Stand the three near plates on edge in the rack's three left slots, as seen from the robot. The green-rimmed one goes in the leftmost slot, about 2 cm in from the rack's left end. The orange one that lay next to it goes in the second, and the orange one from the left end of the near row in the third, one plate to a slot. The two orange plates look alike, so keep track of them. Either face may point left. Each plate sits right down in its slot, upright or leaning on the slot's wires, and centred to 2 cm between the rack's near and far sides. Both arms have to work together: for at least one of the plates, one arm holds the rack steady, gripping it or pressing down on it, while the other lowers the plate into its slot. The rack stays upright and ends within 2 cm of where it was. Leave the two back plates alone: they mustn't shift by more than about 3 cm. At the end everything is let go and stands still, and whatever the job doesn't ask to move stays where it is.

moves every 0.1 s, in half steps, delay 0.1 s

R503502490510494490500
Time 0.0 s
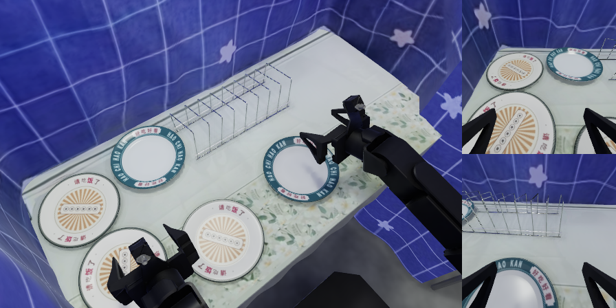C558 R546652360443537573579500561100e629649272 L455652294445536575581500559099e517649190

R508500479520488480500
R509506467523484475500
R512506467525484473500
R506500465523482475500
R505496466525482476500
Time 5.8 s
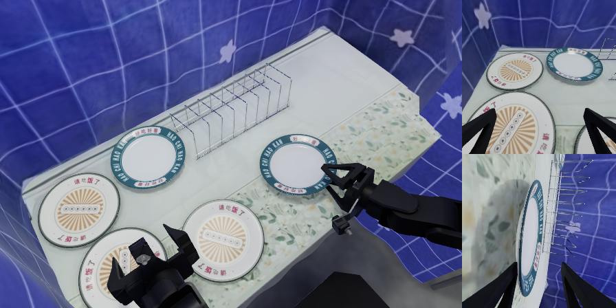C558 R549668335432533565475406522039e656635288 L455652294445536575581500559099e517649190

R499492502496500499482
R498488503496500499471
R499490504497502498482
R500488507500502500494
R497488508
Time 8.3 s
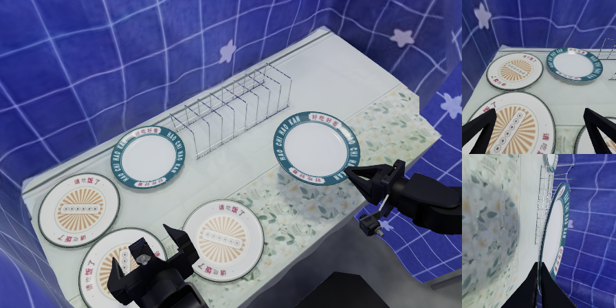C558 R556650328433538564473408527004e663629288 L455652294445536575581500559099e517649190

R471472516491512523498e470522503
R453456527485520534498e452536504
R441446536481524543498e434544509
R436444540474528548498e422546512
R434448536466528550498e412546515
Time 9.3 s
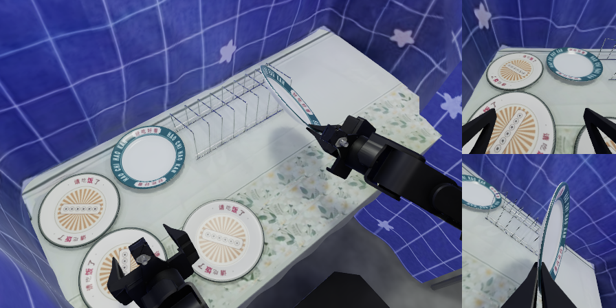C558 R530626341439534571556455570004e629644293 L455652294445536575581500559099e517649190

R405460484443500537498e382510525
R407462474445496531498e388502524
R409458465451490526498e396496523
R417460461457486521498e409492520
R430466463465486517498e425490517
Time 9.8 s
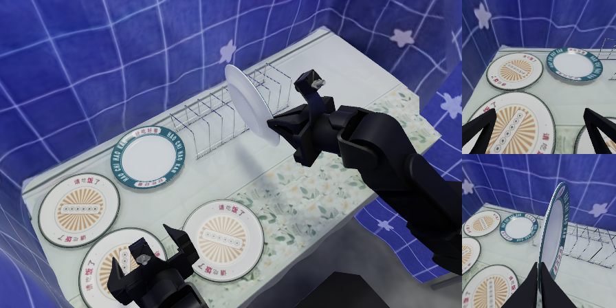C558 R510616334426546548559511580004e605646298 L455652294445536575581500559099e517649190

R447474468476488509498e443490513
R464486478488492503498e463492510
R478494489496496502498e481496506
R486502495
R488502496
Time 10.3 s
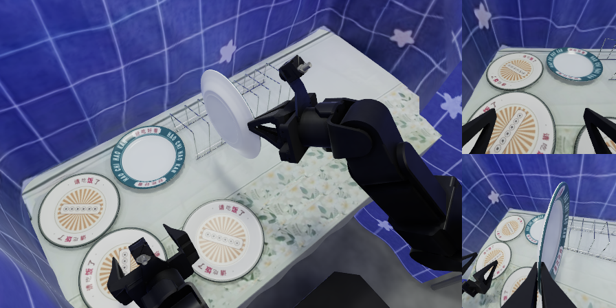C558 R505613330421548539554524581004e596645299 L455652294445536575581500559099e517649190

R488502496
R488502496
R490500497
R494498498
R496498499
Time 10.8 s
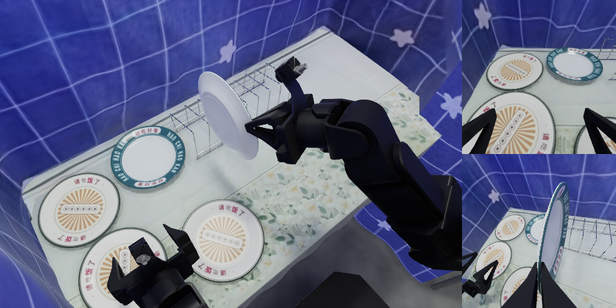C558 R503613329421548538554524581004e596644300 L455652294445536575581500559099e517649190

hold
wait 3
R488514513 L520502497491504513500
R475528527 L538506493482510524500
R473540537 L559512494478514526500
R478540541e507492525 L558512488476514529500
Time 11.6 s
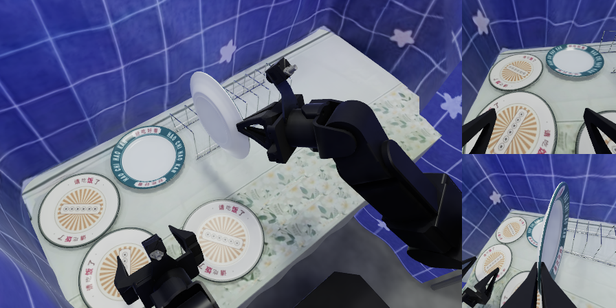C558 R498616332420547537552524582004e595644301 L460654293443536574582518555099e518648188

R485536544e510490527 L554506490477514528500
R490534547 L553504489479514529500
R492538544 L554506490480514527500
R494538542 L555510489478514526500
R496534549 L555508489477514528500
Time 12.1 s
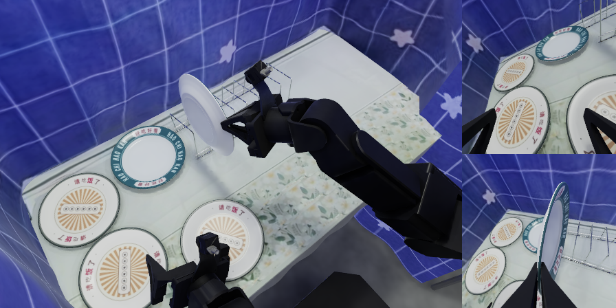C558 R493623339419547536551525582004e595642305 L472655291441535573578548539099e519647182

R496532549 L554506490477514528500
R493532547 L556508491478514526500
R491532546 L554508490477514528500
R491532546 L555510489477514528500
R491532546 L555508489478514526500
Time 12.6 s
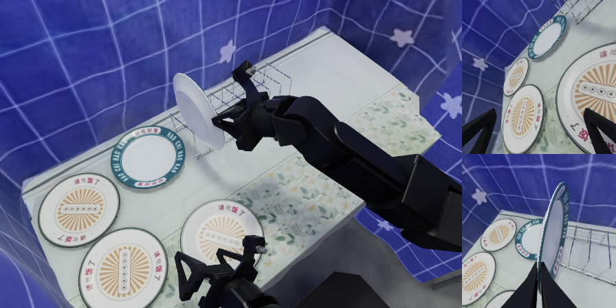C558 R488630346420547536552524582004e594641308 L483657289439534571564574520099e520646178

R491532543 L557510487478514526500
R491532543 L555508489477514528500
R493534537500502497498 L555510489477514528500
R496536532 L555508489478514526500
R503524522 L537508490487508515500
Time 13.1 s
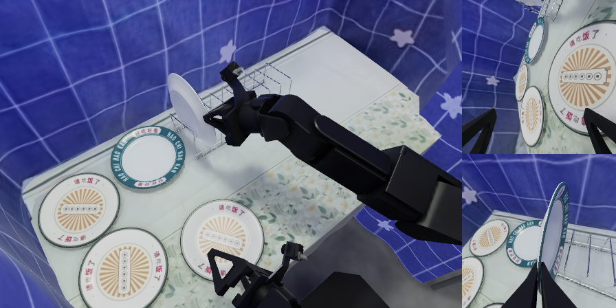C558 R484637352420547537551523582004e592639310 L496659288437532571543590497099e519645176

R505524516 L533506492489508512500
R502520514501502498498 L530504493485508517500
R502522514 L536506492485510517500
R505518514 L523502492493506510500
R506512509 L519504491494504508500
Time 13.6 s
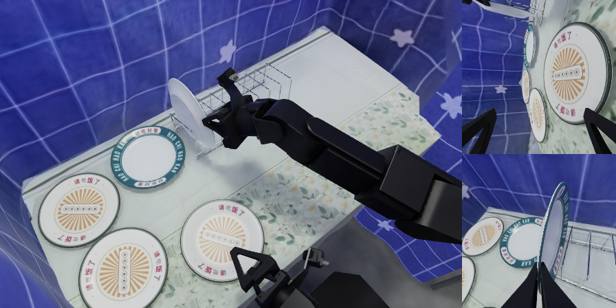C558 R483642354421549537552523582004e592639310 L502660287437532571532594486099e519645175

R504508508 L519504491493504510500
R505512506502502497498 L523506492491506508500
R505514506 L519508491490506510500
R505514504 L519506491491506508500
R503514502 L519506491491506508500
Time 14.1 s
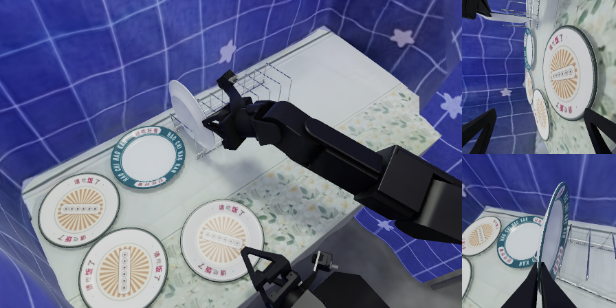C558 R483644355421548538553523582004e592639310 L506660286437531571524595480099e519645175

R504514501 L515502493494504508500
R504510501 L508502493
R506508499e508498506 L505502494
R506508499 L503502492
R504506501 L505504494
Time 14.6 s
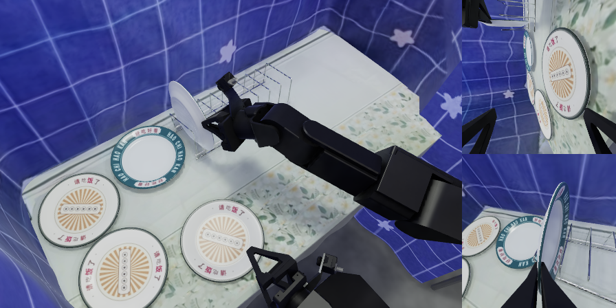C558 R482645354421548538553522582004e592639310 L507660286437531571521595478099e519645175

R508504506 L505504494
R508504509 L504502495
R507504508
R505502504
hold
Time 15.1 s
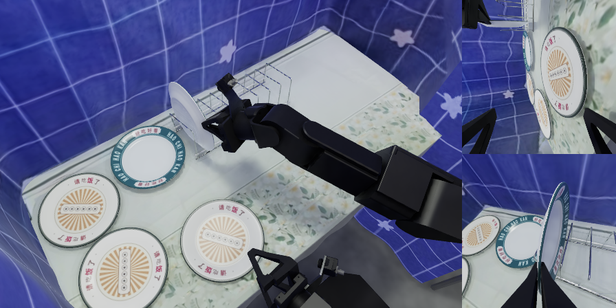C558 R483645354421548538553522582004e592639311 L507661285437531572520595477099e518645175

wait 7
R501502498500500500514 L496516505
R503500500500500500510 L494532508
R504498498500500500508 L492546511
R504496495 L487546515
R525482483 L481526523
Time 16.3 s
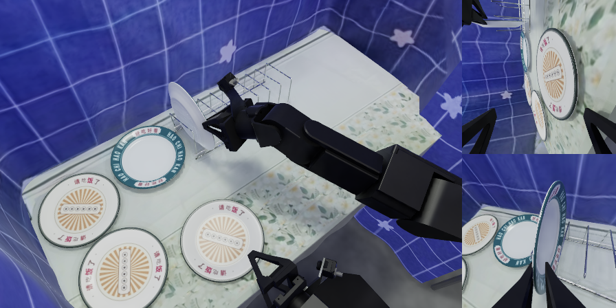C558 R484645355422549539554521582013e594639311 L508666285438531572520595476099e518645175

R547468473 L476510529
R543468475 L477504525
R545480496506502502500 L476506522
R557490517510506500500 L475504527
R572502533511508498500 L471504533
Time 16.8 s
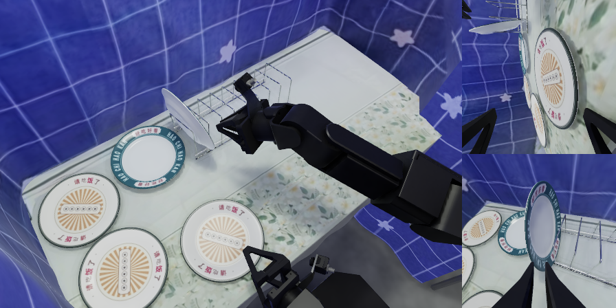C558 R494641353422549540554519582013e602640310 L505667289438530573519595476099e516645178

R573512536510508497500 L468504533
R564512537508506499500 L479506525
R562510538508506499500 L488506516
R541508525504506498500 L495504511
R535508523504504498500 L496504509501498496481
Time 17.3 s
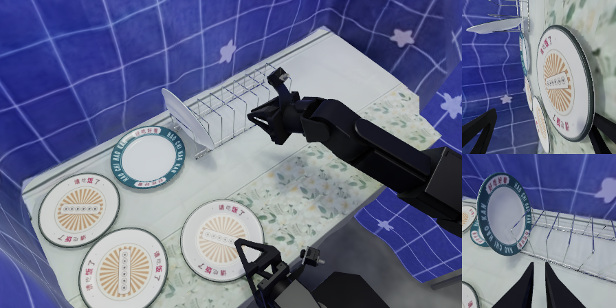C558 R509646362427549548559511580013e614640310 L501667292438530572518595476098e514646181

R537506527507504500500 L497504508501498496481
R552516538508506499500 L498498506501498498470
R558524543505508496500 L498496503501498498481
R549522538505508496506 L499496504498498496470
R543522539505506496506 L500496503495498494482
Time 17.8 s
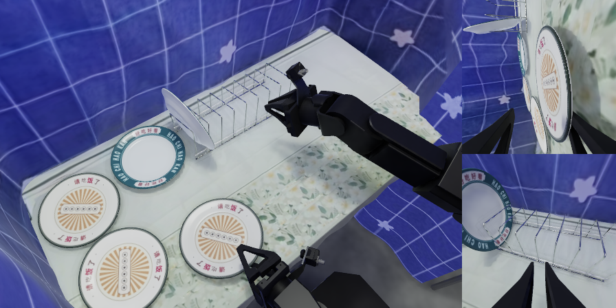C558 R520647370429546554563505577015e623638312 L502669291438533571520594473049e515646181

R544524538504506495507 L499490504497498490471
R546526542504508495500 L498484506499498492482
R540524537505506496505 L498484506500498493470
R537524534504506495500 L500484507499496492481
R538524533502506497505 L498484509501496496494
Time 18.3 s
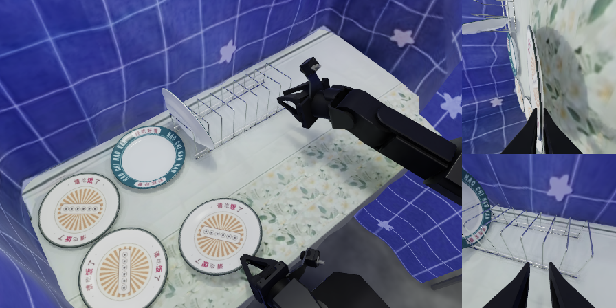C558 R529651379433545559566499575023e628636313 L502670290440542568525591466003e515646181

R535520533504506498500 L497480510505498496500
R533522529502506497505 L506476499
R530522527502506497500 L514466488
R528518523502504497500 L517450483
R524518518 L519450481
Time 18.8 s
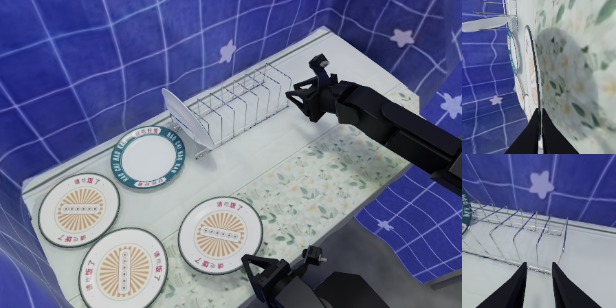C558 R535653386435543563568496573029e631635314 L504666289439542567527591467003e516646181

R521514515502504497500 L518448489
R514512511 L512452494
R508512506 L511462495
R508510506 L509468494
R510508507 L508472496
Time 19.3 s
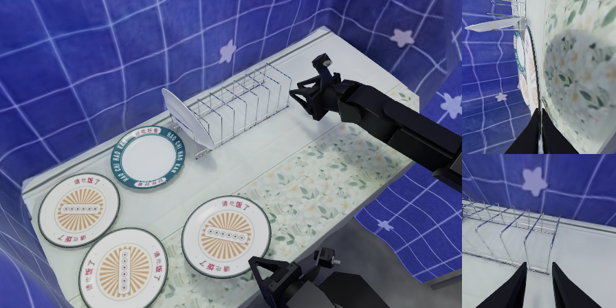C558 R537654388436543564569495572029e632634315 L506658287440542568527591468003e518646179

R508506506 L508474496
R510506507 L510476497
R508506506 L510476497
R508506506 L508478496
R506504505 L506484499
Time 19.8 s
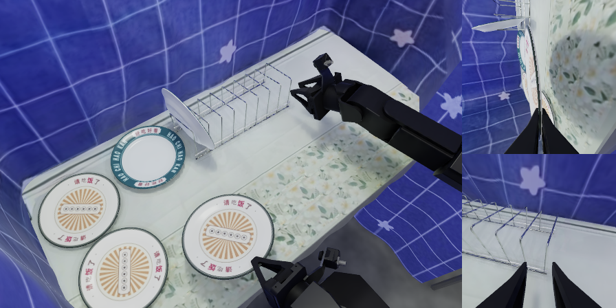C558 R538655389437543564569494572029e633634315 L507654286440542568527591468003e518646178

R505504504 L506490499
R505504504 L504492501
R504504501 L504494501
R503504500 L504492501
L503492500
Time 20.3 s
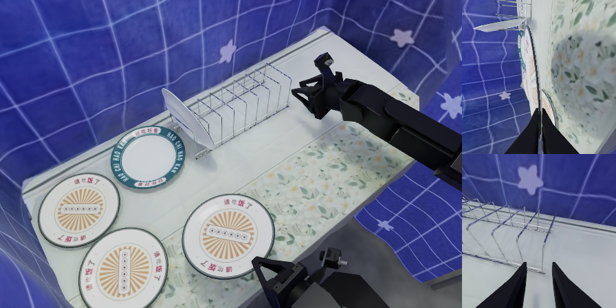C558 R538655389437543565570494572029e633634315 L507653285440542568527591468003e518646178

L503494500
hold
hold
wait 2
L499496504503500500497e498500503
L498486516510496497497e495504514
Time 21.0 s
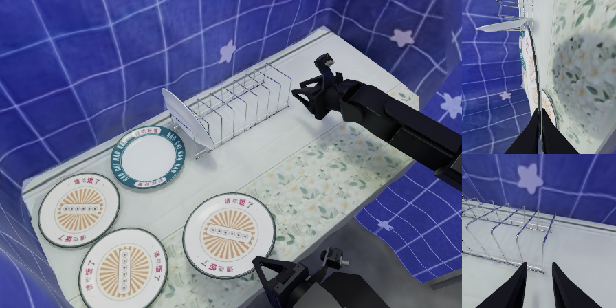C558 R538655389437543565570494572029e633634315 L507652286440541569527591470003e518646180

L495472531519492491497e490508530
L493458550527490483497e483512550
L485440568536488482497e477518572
L482430576542486476497e473516584
L482432576543482469497e470514592
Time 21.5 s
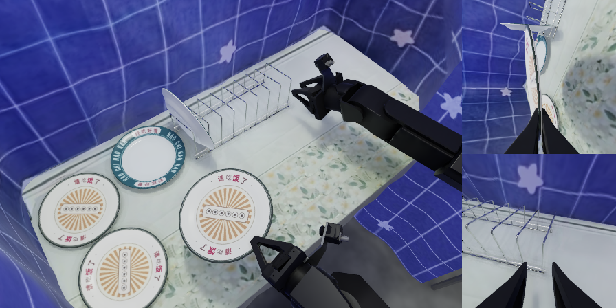C558 R538655389437543565570494572029e633634315 L505641295438533572545589498003e514648189

L482430576540482465497e467510602
L485428578541484461497e464504610
L485428574540484455497e463498612
L490436574536486452497e463490614
L497440572531488451497e465484616
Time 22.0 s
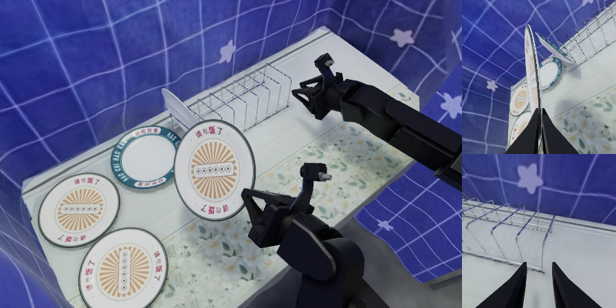C558 R538655389437543565570494572029e633634315 L501625310439534572574557535003e506648212

L505446571527492450497e463476614
L512452568522496449497e465470608
L519456566516498452497e469466603
L523458559510500456497e474462595
L530460554508504462497e477462585
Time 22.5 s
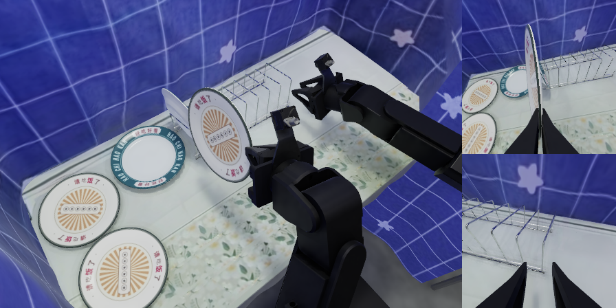C558 R538655389437543565570494572029e633634315 L505616323456549575588510546003e499642234

L527466545506504468498e479464572
L524472538503504472498e482466559
L519476531501504481498e488472546
L512482524502504491498e494482532
L505490514e497490518
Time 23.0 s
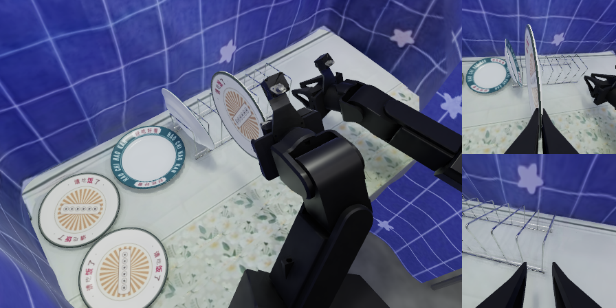C558 R538655389437543565570494572029e633634315 L511611330471556578589488543003e495636246

L500494510
L500492510
L500492510
L499492512
L498494509
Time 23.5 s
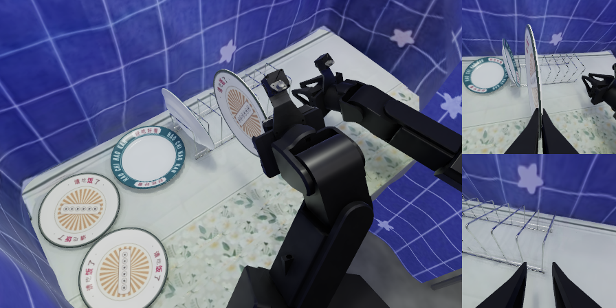C558 R538655389437543565570494572029e633634315 L511611330471556577590488543003e495636247

L499498504
hold
hold
R488510516
R477522531500502500500
R470524540
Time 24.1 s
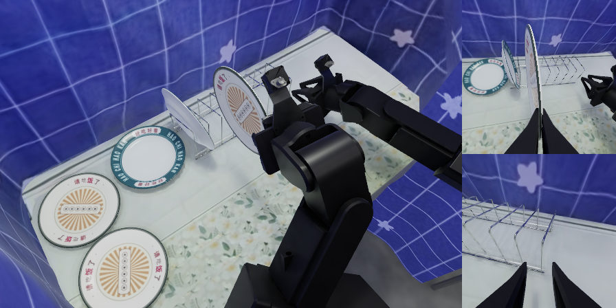C558 R539658392438544565571494570029e632634315 L511610331471556578590488543003e495635248

R459514532
R471510513 L486516519
R485506504 L470534537e495502494
R490500497 L468534526496496502497e493500492
R489500495501498498471 L459538525496494499497
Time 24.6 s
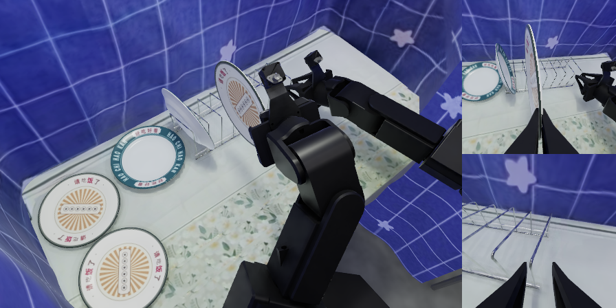C558 R535660397439544566571495570029e626633318 L509614336472556578590487541003e494635248

R489500495501498498471 L460542535
R490500493501498498485 L447548535496494502497
R494498495 L443550530495494504497
R494498495 L443546527496494505497e469490492
R494498495 L442546525496494502497e469488495
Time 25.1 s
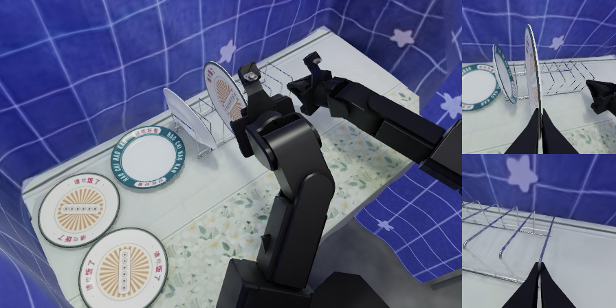C558 R535661396439544566571494570002e626633318 L503622345473555579590485541003e493635248

R492496497 L445542527496496505497
R492496497 L455546531
R494498495 L456546532496496502497
R494498495 L455542534496496502497
R495500496 L459542529498496499497
